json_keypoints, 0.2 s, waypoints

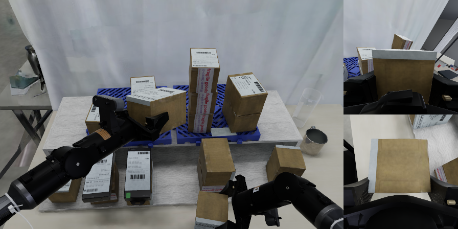R 156 -143 162, 14 55 -83, 98 -20 3, 84. L 302 42 397, 74 -66 -17, -59 -75 31, 78. Camera -131 0 828, 71 -1 -71, -2 -100 0
{"right": {"points": [139.2, -208.7, 261.1, 104.6, -132.6, 160.4, 206.8, -153.2, 163.8]}, "left": {"points": [213.6, 120.5, 417.4, 272.7, 5.3, 411.6, 330.9, 78.5, 381.6]}}

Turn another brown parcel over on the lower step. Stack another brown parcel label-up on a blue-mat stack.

{"right": {"points": [137.9, -208.9, 255.1, 114.5, -134.4, 155.5, 193.0, -151.4, 156.7]}, "left": {"points": [232.0, 117.6, 415.5, 310.4, 18.8, 424.7, 353.6, 83.8, 408.5]}}
